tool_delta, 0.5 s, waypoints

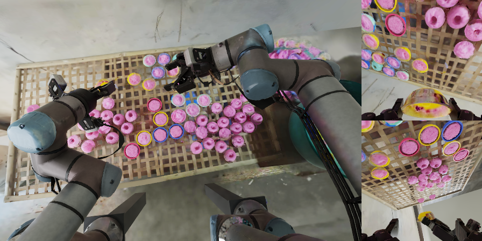R -29 523 277, -86 50 -11, -3 -25 -97, 85. L -256 575 264, 12 71 69, -94 31 -16, 69. Camera 800, 4 97 24, 100 -4 0

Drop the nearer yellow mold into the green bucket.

R500500500500500500501 L539332512569524425460
